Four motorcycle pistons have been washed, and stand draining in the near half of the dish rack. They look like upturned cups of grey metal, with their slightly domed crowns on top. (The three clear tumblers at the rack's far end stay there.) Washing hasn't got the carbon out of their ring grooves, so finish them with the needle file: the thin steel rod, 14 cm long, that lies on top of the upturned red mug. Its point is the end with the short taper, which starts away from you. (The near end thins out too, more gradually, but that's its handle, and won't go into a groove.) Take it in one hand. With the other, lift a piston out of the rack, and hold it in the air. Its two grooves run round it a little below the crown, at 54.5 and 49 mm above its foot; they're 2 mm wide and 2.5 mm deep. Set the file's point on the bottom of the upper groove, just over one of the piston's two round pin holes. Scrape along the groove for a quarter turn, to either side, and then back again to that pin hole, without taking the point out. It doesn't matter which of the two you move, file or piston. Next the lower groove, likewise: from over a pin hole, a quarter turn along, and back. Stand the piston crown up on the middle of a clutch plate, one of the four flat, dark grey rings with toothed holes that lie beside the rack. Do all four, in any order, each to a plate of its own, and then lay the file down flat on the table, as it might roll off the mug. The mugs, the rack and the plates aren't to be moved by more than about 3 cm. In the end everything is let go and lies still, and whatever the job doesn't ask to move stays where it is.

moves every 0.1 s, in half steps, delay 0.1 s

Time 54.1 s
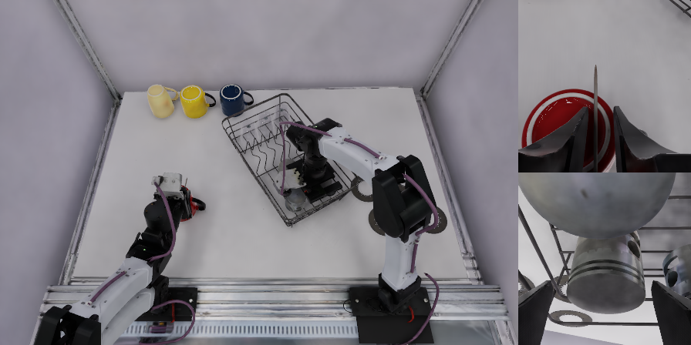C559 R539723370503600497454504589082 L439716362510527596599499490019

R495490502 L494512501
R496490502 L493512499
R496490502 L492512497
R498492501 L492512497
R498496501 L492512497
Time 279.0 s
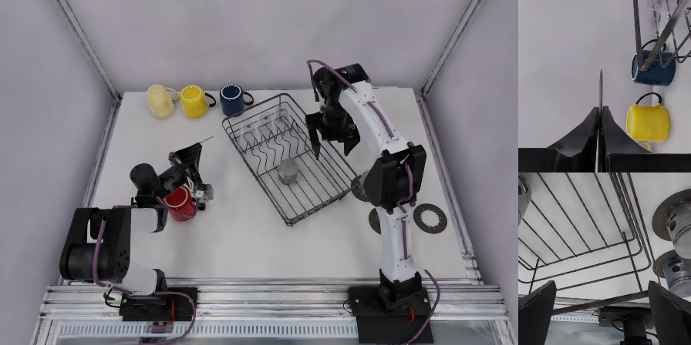C559 R543703381500600502599500513076 L453693386573502569508599489002

R404496502509540509500
R422494502506532508500
R417496500506532508500
R418496502504534509500
R416496503505536511500
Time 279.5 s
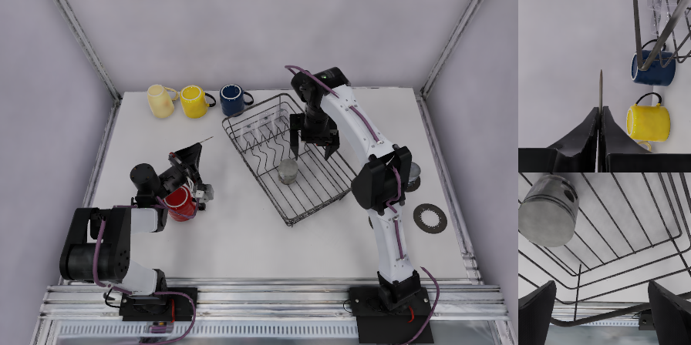C559 R529703381497600505600503498076 L453693386573502569508599489002

R423498500504534509500
R439508492498526505500
R454514496497522503500
R468520497496518500500
R474520496496514500500
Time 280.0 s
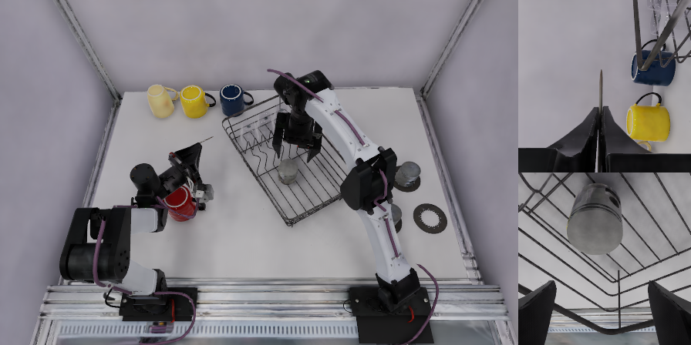C559 R518705381495600507599506484076 L453693386573502569508599489002

R479516496496512500500
R479510496498510501500
R477508497498508501500
R477508497498508501500
R477510497498508501500
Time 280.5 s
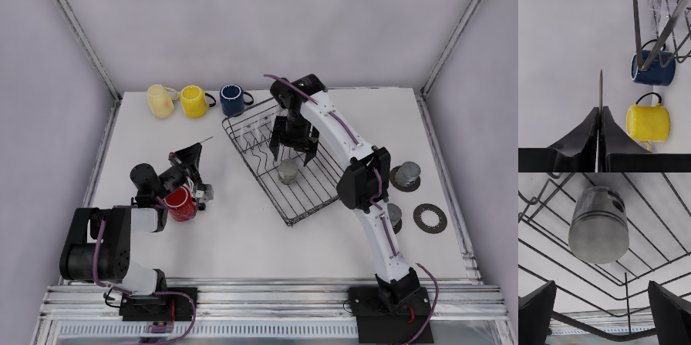C559 R516709381497600505598504479076 L453693386573502569508599489002

R482508495498506501500
R485500496
R487496495
R489496494
R489496494
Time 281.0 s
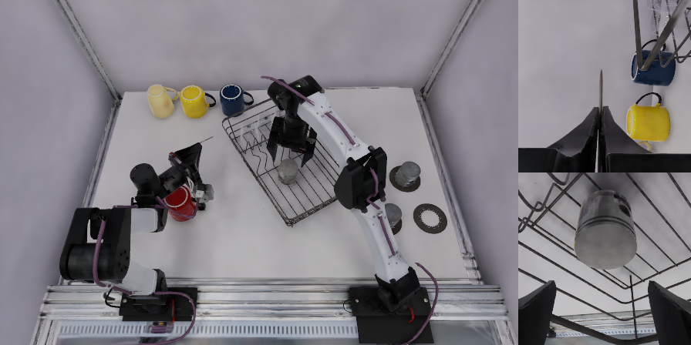C559 R515710382497600504597504478076 L453693386573502569508599489002

R489496494
R489496496
R492496497
hold
hold
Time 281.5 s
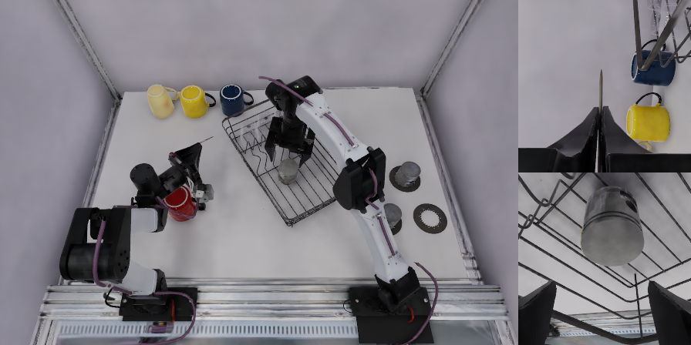C559 R513710381496600505597505477076 L453693386573502569508599489002

hold
hold
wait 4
R507508506502488499500
R513518509502476499500
R515532509498472496500
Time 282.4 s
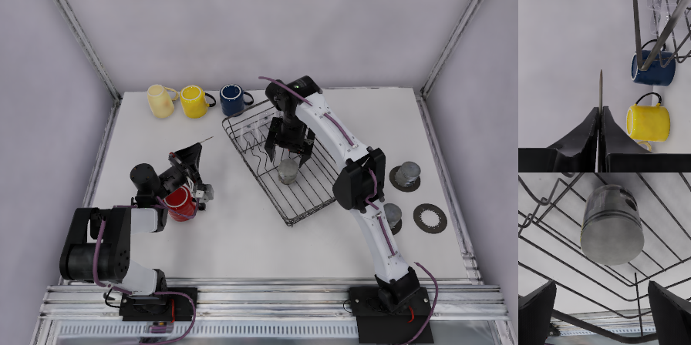C559 R513710381496600504597504477076 L453693386573502569508599489002

R513544505495474494500
R511548506493478494500
R511544506493484494500
R509540505496490495500
R509532505497494497500
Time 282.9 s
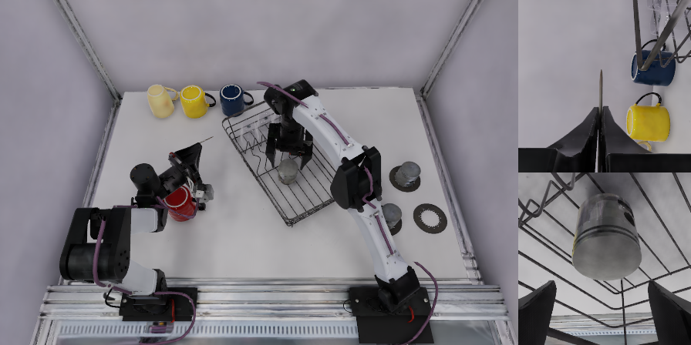C559 R514715381499600501599501489076 L453693386573502569508599489002

R509528505
R507528506498496496500
R509530505
R507530506497496497500
R509526505
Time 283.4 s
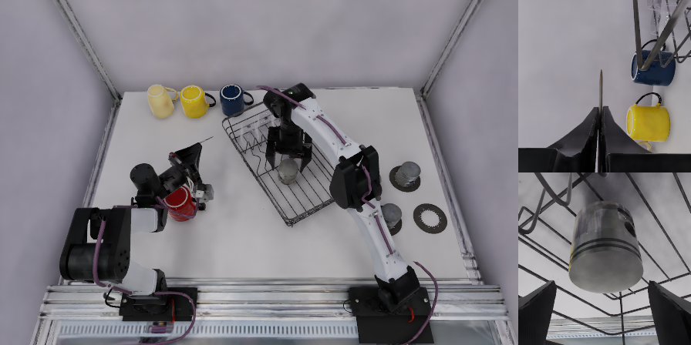C559 R514719381500600499599500490076 L453693386573502569508599489002

R509522505
R509514505
R507510506
R507510506
R507510506
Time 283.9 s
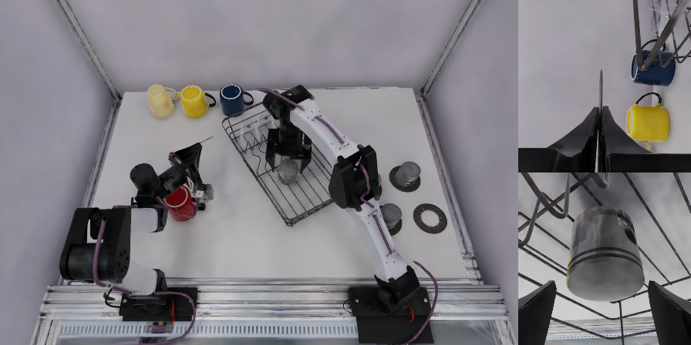C559 R514721381501600498600499490076 L453693386573502569508599489002

R509508505
R508508503
R506506499
hold
hold
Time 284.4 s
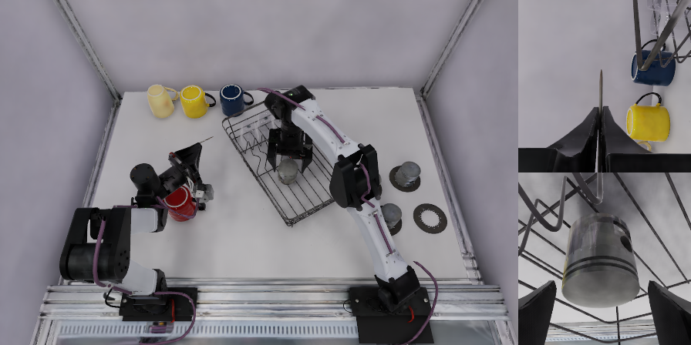C559 R515722381501600497600499491076 L453693386573502569508599489002

hold
R497496499
R497496499
R499496498
R499496498
R499496498
R498496501
R498496501
R498496501
R498496501
R499496503
R499496503
R499496503
R499496503
R499496503
R499496503503500501460
R499496503503500501460
R499496503502500499460
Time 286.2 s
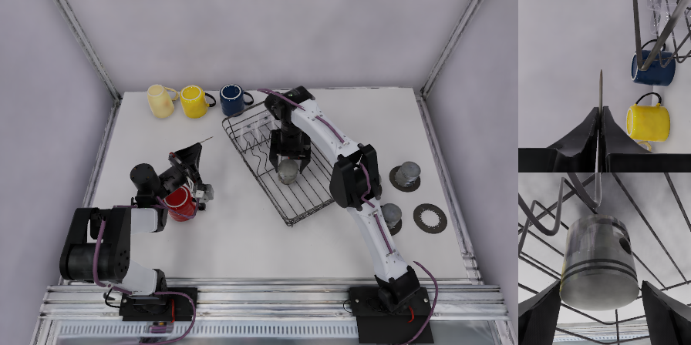C559 R516722381501600497600499492062 L453693386573502569508599489002

R500496500500500500460
R500496500500500500460
R499496503501500502460
R496472502506496504490
R496448502510492507490
R496432502513476509490
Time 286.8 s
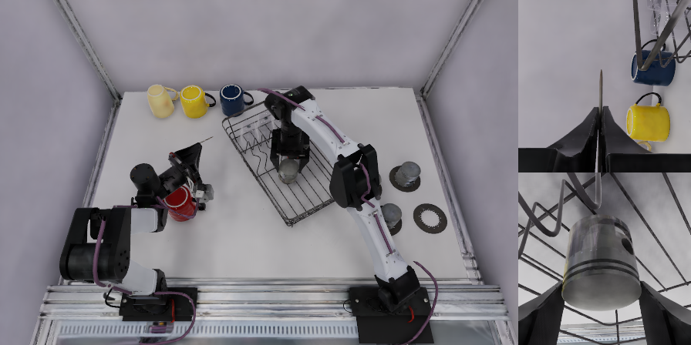C559 R515722382501600498600499492059 L453693386573502569508599489002

R500422500516462510490
R504418494517452508490
R504414489519446509490
R501410488522442510490
R500408491524442509490
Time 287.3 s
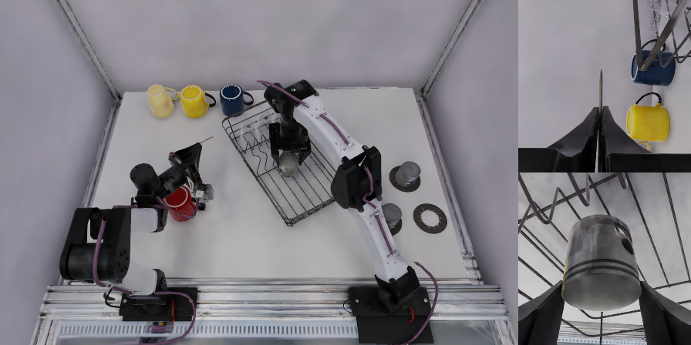C559 R515714384496600506599503511059 L453693386573502569508599489002

R502416490523442507490
R500428491521442504490
R499434494522440501490
R498432496522440501490
R501440493519440498490
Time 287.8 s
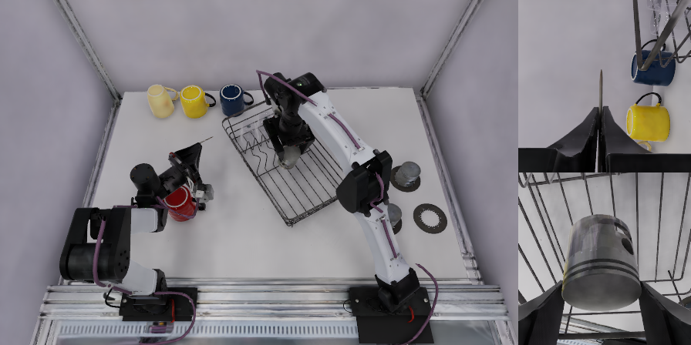C559 R515703383490598515591503542059 L453693386573502569508599489002

R506446489516440497490
R511456480512440492490
R513464475508438490490
R513472470505438487490
R515480469500438485490
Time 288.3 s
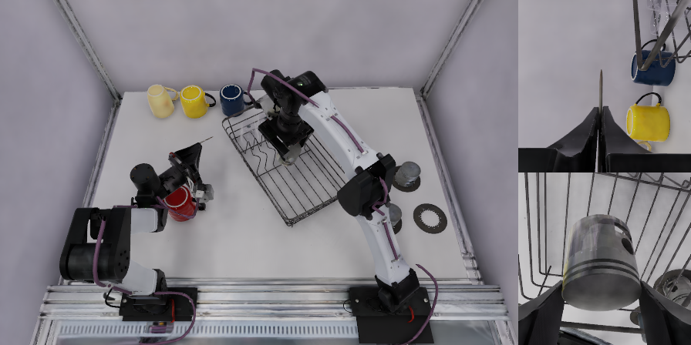C559 R516697382488598518572496570059 L453693386573502569508599489002

R517486470499438483490
R519486469500438485490
R518486472501438487490 L507500497500502500500
R517482470501438487490 L515500495501504502499
R513478475500438489490 L532498488503510501500
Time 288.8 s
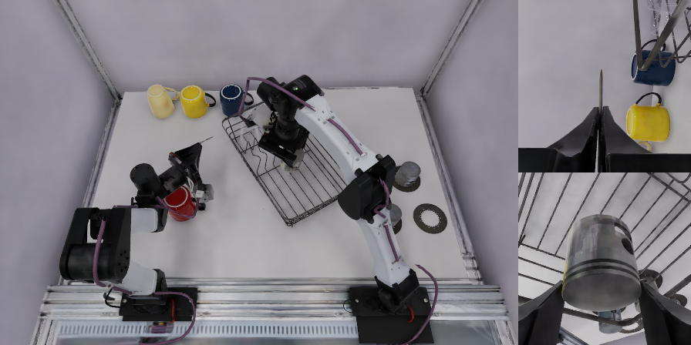C559 R518698378492599512544493590059 L453693386573502569508599489002

R514480474500438489490 L547498483503514503500
R517484470497438488490 L564498476503520503499
R518486468497438488490 L574496469506522504499
R516482468498440490490 L578496465506524504499
R515484469499442492490 L579496460507524506499
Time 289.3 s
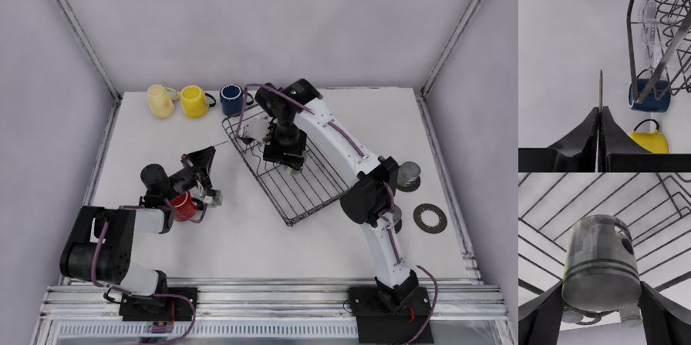C559 R519697375495600508511492599059 L465693382581502559506599489002

R513486475499452494490 L559496469506518504499
R513488476497454493490 L557496466508518503500
R512490479497454493490 L560494462508520503499
R511492480495460494490 L552494465508518503499
R514494472495456494490 L558492458510520502499
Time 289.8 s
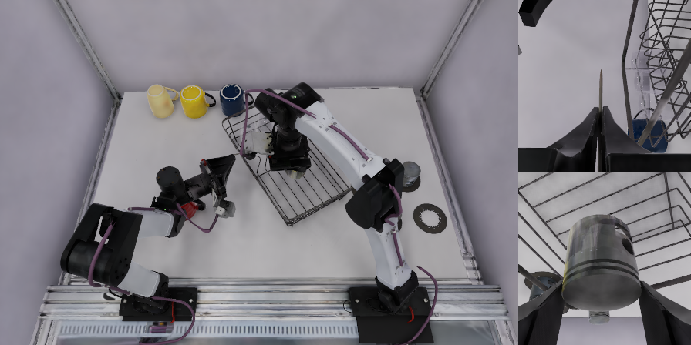C559 R520696373497600506484494598059 L479693375589502546503599490002

R513492470496454495490 L561492455510522502499
R513490470496458495490 L549492463510518502499
R510488474497454497490 L551492457510518502499
R510490474496452495490 L550494455510518502499
R511496475496460495490 L539494465509514500499
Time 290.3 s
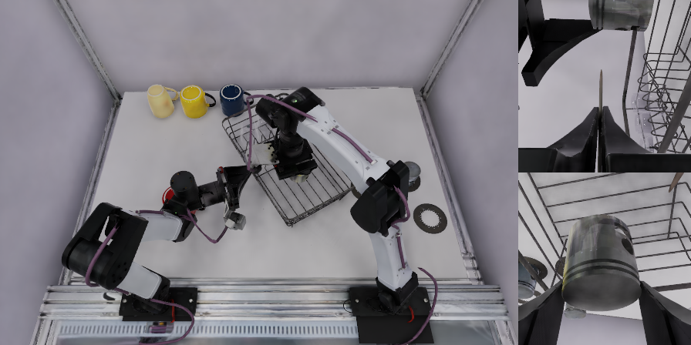C559 R522696370499600503462497592059 L491693366595502533500600493002

R511496475494456496490 L535494465507514501499
R511494475494454496490 L530494469507512501499
R512494477494460496490 L522494477507508501499
R512496473495456498490 L518494481506508499499
R514496467497450499490 L514494483506506499499
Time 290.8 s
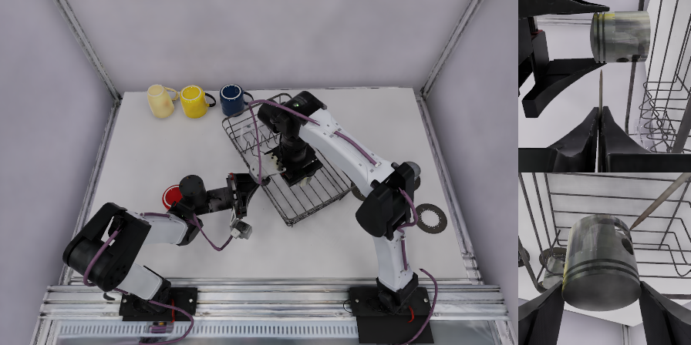C559 R523696368501600501442500581059 L498692359597502523499600496002

R511498462497442499490 L508494490
R502494466499438503490 L504494494
R489494476502452504490 L499494498
R484498483499468503490 L500494500
R480504489498482501490 L500496500
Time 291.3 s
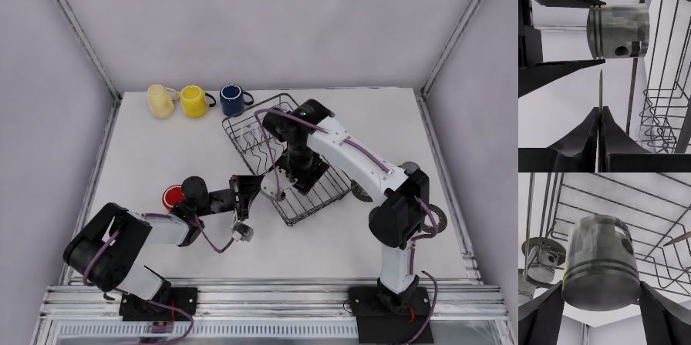C559 R524695363502600501421501562059 L499692358598502522499600496002

R482506489497488499490 L499494498
R479506492497492499490 L499494498
R483506492497494499490 L500494500
R488506497 L500494500
R494510496 L500494500
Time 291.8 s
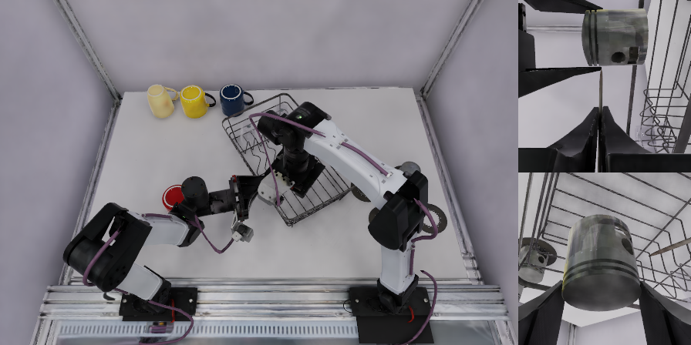C559 R521694362500600502418499557059 L499692358598502522498600497002

R497510497 L500494500
R497510497
R497510497
R497510497
R498508496
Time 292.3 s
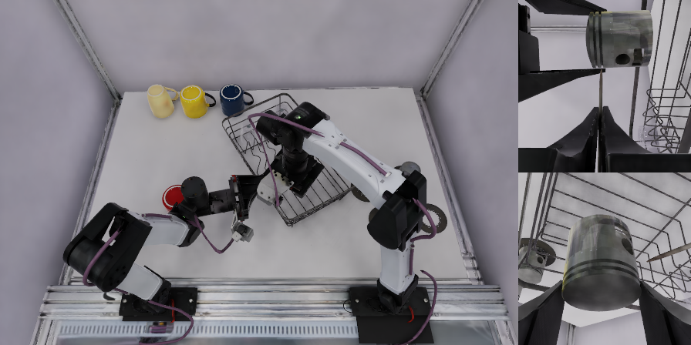C559 R520695362501600502418500557059 L499692358598501522499600498002

R500504496
hold
R503498497
hold
hold
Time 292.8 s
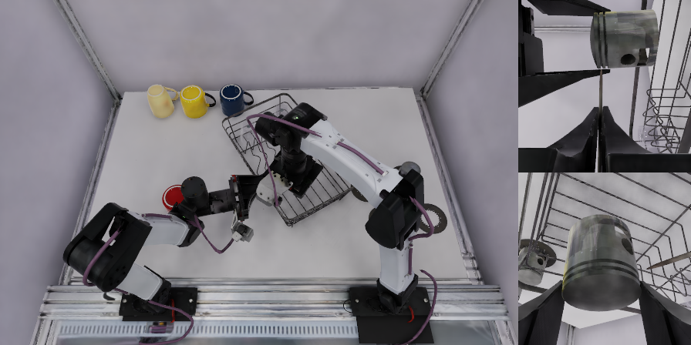C559 R520696362502600501418501557059 L499692358598501522499600498002

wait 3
R499498498501508502490 L502500499
R499498494501516502490 L503500497497502499499
R496498491501518502490 L506500493
R494498487501516502490 L507500492
R492498488501514502490 L508500490498504501499
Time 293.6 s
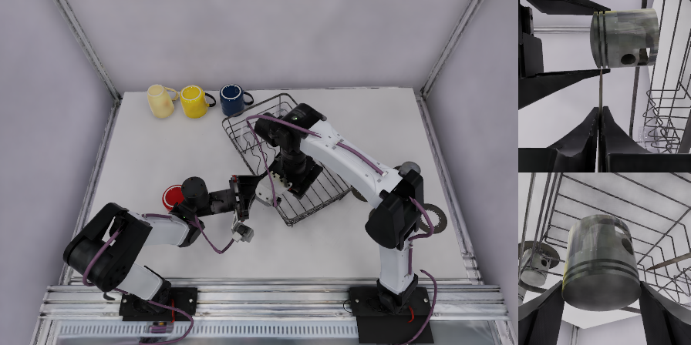C559 R520696361502600500419501559059 L499692357598501521499600498002

R492498488501512502490 L507500492
R496498491501510502490 L505500496
R497498493501510502490 L503500497
R498498496501508502490 L501500497500502500499
R498498496501508502490
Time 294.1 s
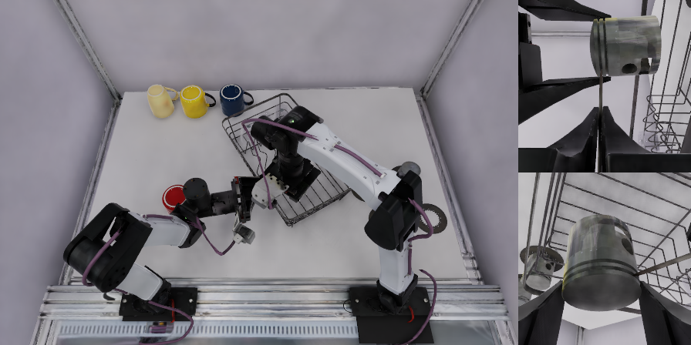C559 R519696359502600500421501561059 L501692356598501520499600498002

R498498496501506502490 L501498497505502502499
R498498496501506502490 L501498497508502503499
R498498496 L501496497512502503499
R497498497 L502496499512500503499
R497498497 L502496499512500503499
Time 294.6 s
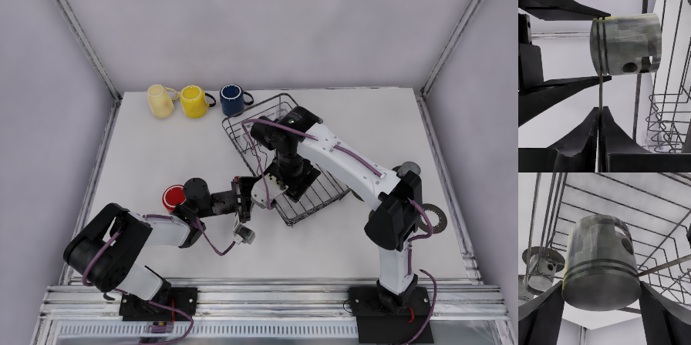C559 R519696359502600500422502562059 L501691356598502520498600501002

R497498497 L502494499514500502499
R497498497 L501494497512502501499
L503494497509502500499
L503496497499502498499
L501498497490502498499
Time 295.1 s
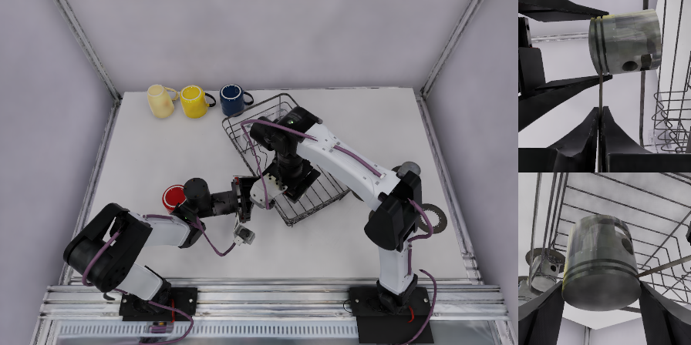C559 R519696359502600500423502564059 L501691356598502520497600506002

L501498497490502498499
L501498497492502497499
L501498497493502499499
L501498497495502498499
hold
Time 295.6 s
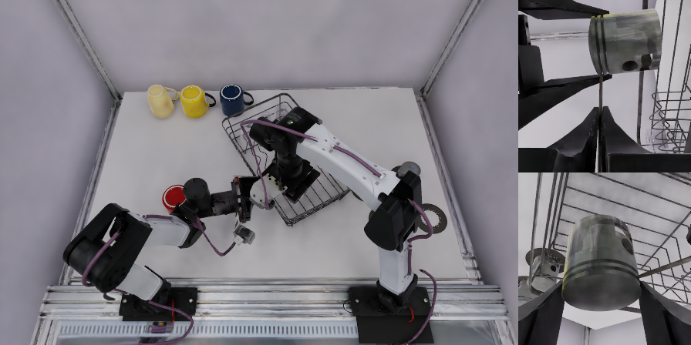C559 R518696358502600500423502564059 L501691356598502520497600504002

hold
hold
hold
hold
hold
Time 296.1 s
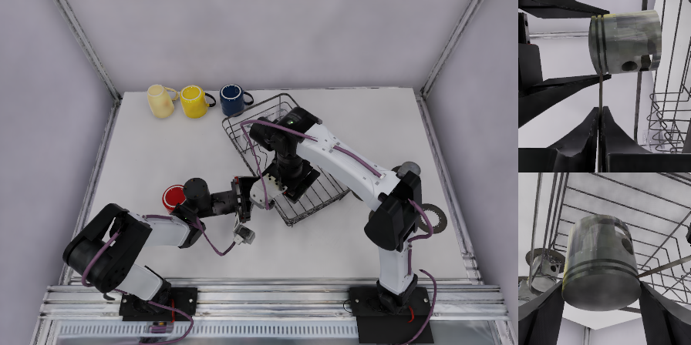C559 R518696358502600500423501564059 L501691356598502520498600502002

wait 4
R502502499499504498490 L504500498
R504502498499508498490 L504500498
R505502496500522500490 L505500496
R506502493500534500490 L507500492503502501499
R509502491500548500490 L509500491503504501499
R512502488500556500490 L512500488
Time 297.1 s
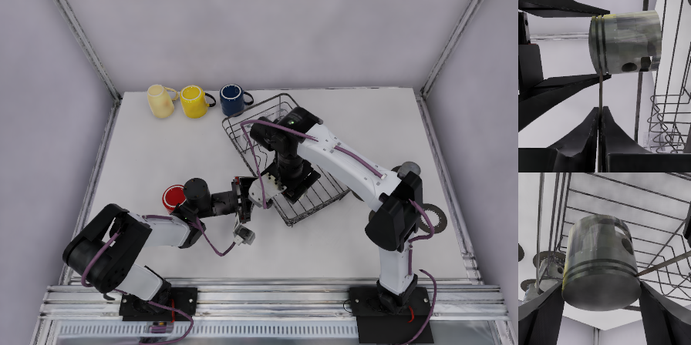C559 R519695357502600500429501570059 L501691356598502519498600502002

R511502486500562500490 L512500488502504499499
R511502486500566500490 L512500488502504499499
R509502487500566500490 L512500488502504499500
R509502487500568500490 L512500488501504502499
R508502488501566502490 L510502489501504502499
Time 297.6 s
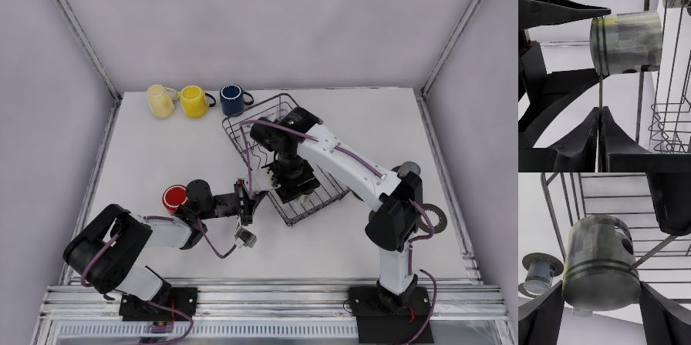C559 R521695354502600499456502590059 L503691353599501516498600502002

R507502490503566501490 L510502489
R506502493503566501490 L510502489501504502499
R506502493503566501490 L510502489
R505502496503566501490 L510502489501504502499
R505502498503566501490 L510502489
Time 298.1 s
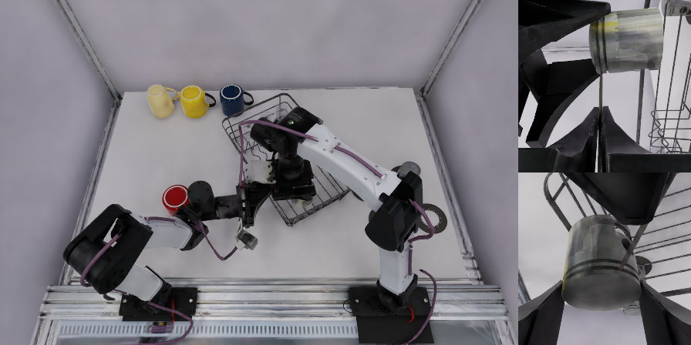C559 R523695351503600499489502599059 L504691352599501514498600502002

R505502502503566501490 L510502489501504502499
R506502504503566503490 L510502489
R504502505503566503490 L508502490501504502499
R502502505505564502490 L508502490
R503502507505564502490 L507502490
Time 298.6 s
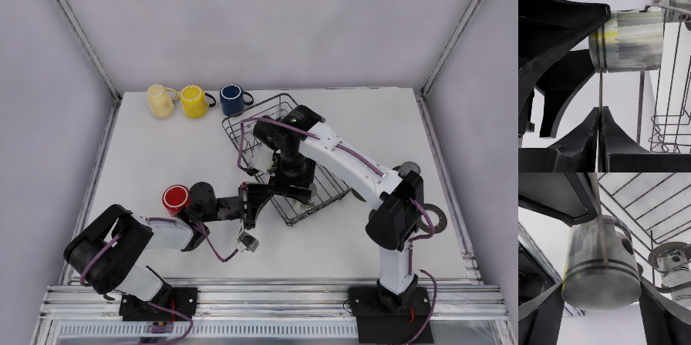C559 R524695349503600498524501597059 L506691350599501512498600502002

R501502508505564502490 L507502492501504502499
R502502510505564502490 L507502492
R501502513505564502490 L507502492
R501502513505564502490 L507502492
R501502513504562500490 L506502493
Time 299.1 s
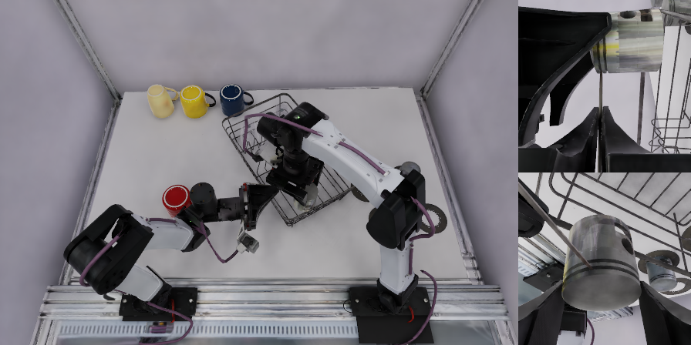C559 R525695348502600498554501584059 L506691349599501511499600502002

R502502514504556500490 L505502496
R500502515505550502490 L505502496
R501502517505534502490 L505502496
R502502519504520500490 L503504497
R501502517504512500490 L504504498
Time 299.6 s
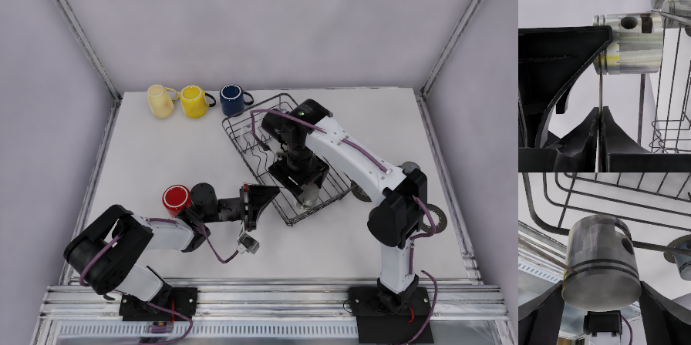C559 R525695348502600498574500568059 L507691349599501510499600502002

R500502515504508500490 L502504499
R500502515505508502490
R499502518505508502490
R499502518505508502490
R498502516505506502490
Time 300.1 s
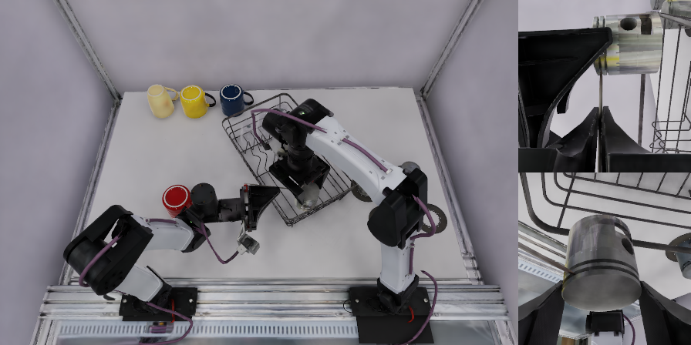C559 R525695348502600498575500566059 L507691348599501510498600503002

R498502514504504500490
R497502508
R498500505
R497500503
hold
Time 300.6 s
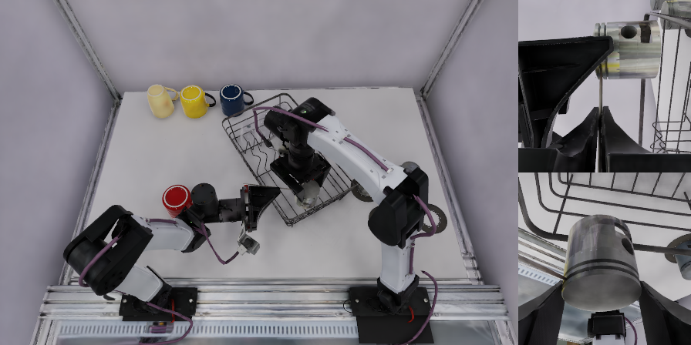C559 R526695349502600499577499564059 L507691348599502510498600503001

hold
hold
hold
hold
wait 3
R497502499 L499504498
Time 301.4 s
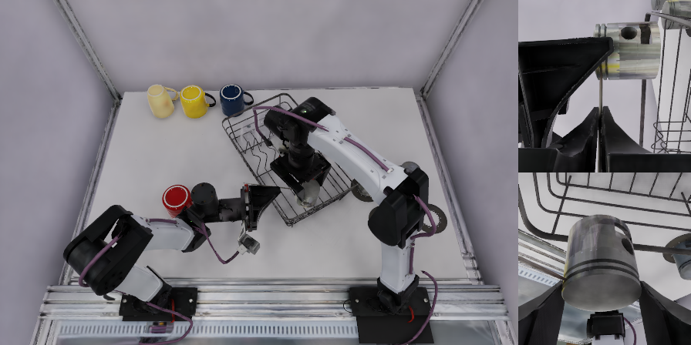C559 R526695350502600500577498564059 L507691348599501510498600504001

R497504499
L499504498
L500504500
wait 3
R498502501499492503490 L500502500500500500500
R498502501499482503490 L498502501503500501500
R498502501498470501490 L496502502
R500502500498460501490 L497502503
R500502500498450501490 L498502501
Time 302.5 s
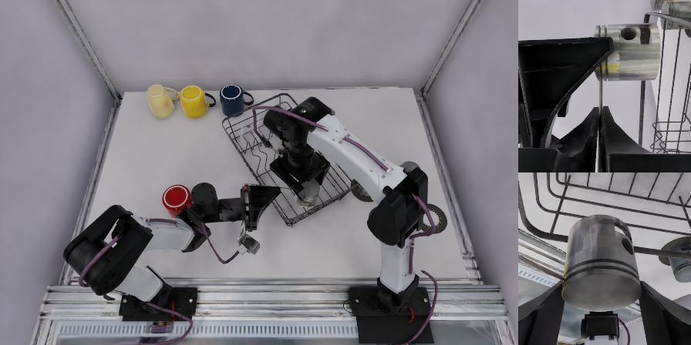C559 R526695350502600500573498569059 L507691348600502510498600503001

R499500498499442498490 L495500504504498500500
R500498496498436496490 L495500509
R502498495498432496490 L492500512504494498500
R500498496497432497490 L491500515504494498500
R500498496496432495490 L489500518504492498500
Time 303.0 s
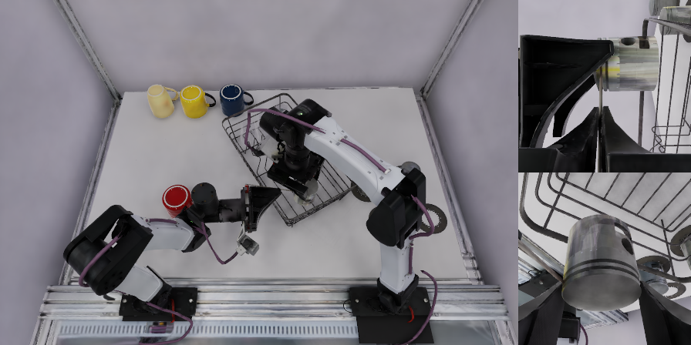C559 R525696352501600502548498588059 L507691347600502507498600503001

R502498495496432495490 L488498521504490500500
R502498495495430494490 L486498522504490500500
R504498494495430494490 L485498524504488500500
R504498494495430494490 L484498527504486500500
R504496494495430494490 L482498528504486500500
